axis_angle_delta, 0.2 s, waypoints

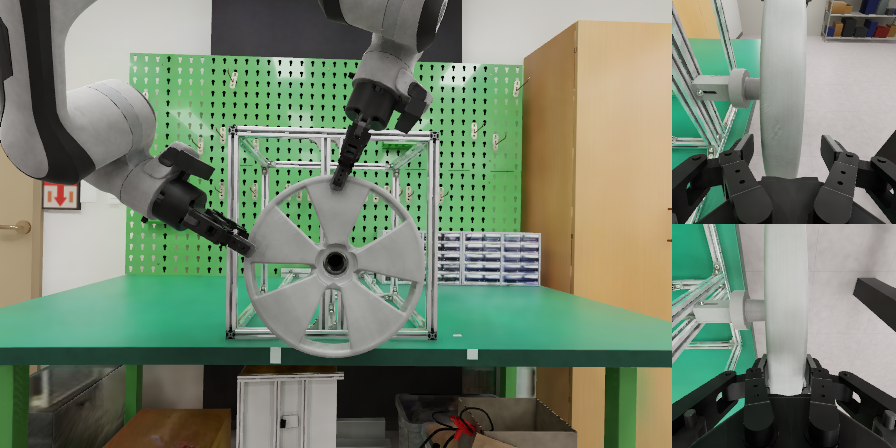R 681 -9 311, -1 37 -93, -100 0 1, 34. L 676 129 200, 0 -87 -50, -100 -1 0, 66. Camera 129 8 239, 100 -2 0, -2 -100 2

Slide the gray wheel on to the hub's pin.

right position: -0.2 -0.1 0.1; rotation: 0.73 0.66 0.18 0.1; gripper: 0.0
left position: 0.0 0.1 0.1; rotation: -0.13 -0.75 0.65 0.1; gripper: 6.6
